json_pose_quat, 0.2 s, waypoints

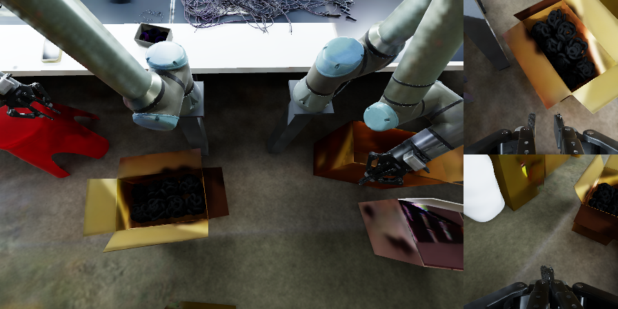R -354 -364 676, -35 48 -80, 81 59 0, 0. L -76 714 673, -16 -33 -93, -90 44 0, 24. Camera -445 103 1296, 30 -4 -95, -4 -100 3
{"right": {"position": [-0.354, -0.364, 0.676], "rotation": [0.279, -0.429, -0.847, -0.141], "gripper": 0.000}, "left": {"position": [-0.076, 0.714, 0.673], "rotation": [0.159, 0.518, -0.834, 0.102], "gripper": 0.024}}

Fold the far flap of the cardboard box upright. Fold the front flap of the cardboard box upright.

{"right": {"position": [-0.375, -0.296, 0.637], "rotation": [0.309, -0.451, -0.819, -0.173]}, "left": {"position": [-0.121, 0.730, 0.638], "rotation": [0.181, 0.550, -0.805, 0.128]}}
